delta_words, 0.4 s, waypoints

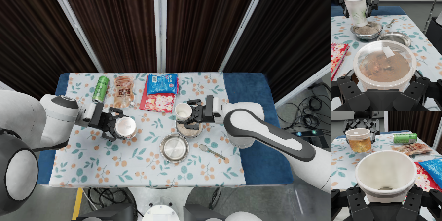R 77 770 303, -91 40 14, 16 2 99, 59. L -161 783 241, 86 50 -13, -14 -3 -99, 78. Camera 882, 1 92 39, 100 -2 0

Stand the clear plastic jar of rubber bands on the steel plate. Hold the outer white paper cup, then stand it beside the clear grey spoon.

R right 37 up 4 near 14 tipaway 1 ccw 3 tipright 1 close 1 L right 57 up 3 near 15 tipaway 1 ccw 1 close 12
